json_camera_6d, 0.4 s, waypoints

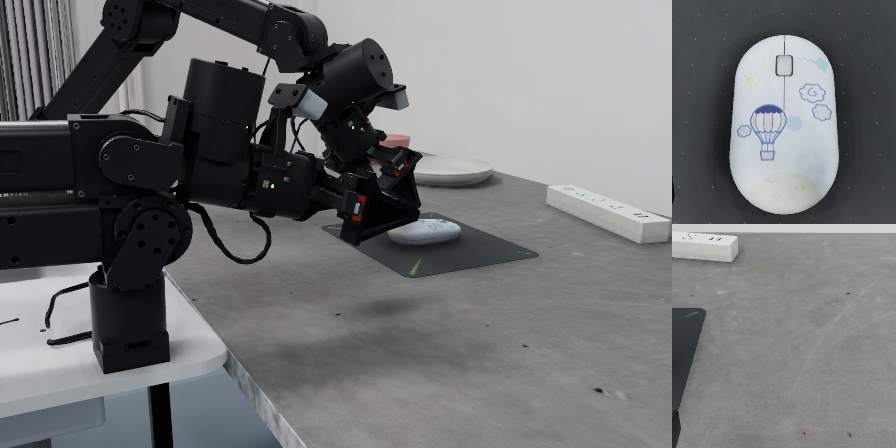R 44 -17 647, 88 16 44, 41 20 -89, 89. L 76 -38 896, 56 67 49, 45 25 -86, 89. Camera 273, 0 -96 -27
{"right": {"position": [0.044, -0.017, 0.647], "rotation": [0.228, -0.967, -0.116, 0.407, 0.203, -0.890], "gripper": 0.089}, "left": {"position": [0.076, -0.038, 0.896], "rotation": [0.696, -0.699, 0.163, 0.449, 0.248, -0.858], "gripper": 0.089}}

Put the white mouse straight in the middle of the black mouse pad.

{"right": {"position": [0.044, -0.017, 0.647], "rotation": [0.228, -0.967, -0.116, 0.407, 0.203, -0.890], "gripper": 0.089}, "left": {"position": [0.046, -0.068, 0.873], "rotation": [0.692, -0.703, 0.162, 0.454, 0.249, -0.855], "gripper": 0.089}}
